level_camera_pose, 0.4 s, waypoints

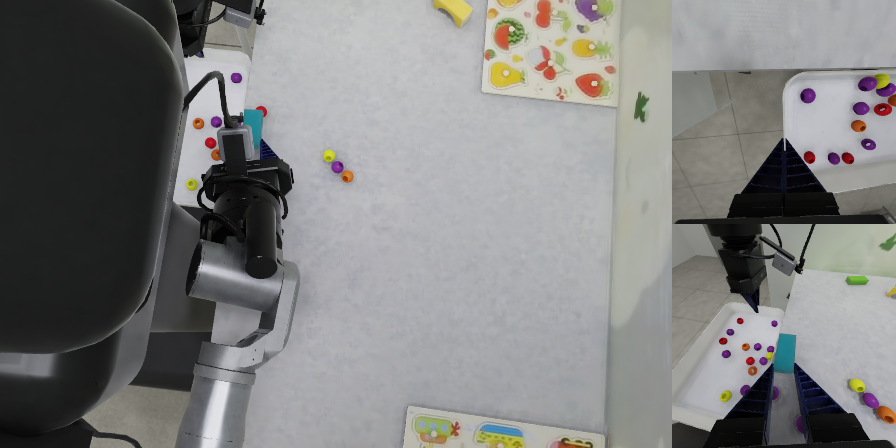R -128 878 277, -10 58 81, 99 0 12, 30. L -226 949 461, 7 99 -13, -11 -13 -99, 2. Camera 923, 0 98 17, 100 0 0
R468719319490558581599500512030 L443737365507599487489487401002

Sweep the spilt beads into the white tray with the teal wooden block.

R481719313503558582600500496000 L444737365507599487489487401000
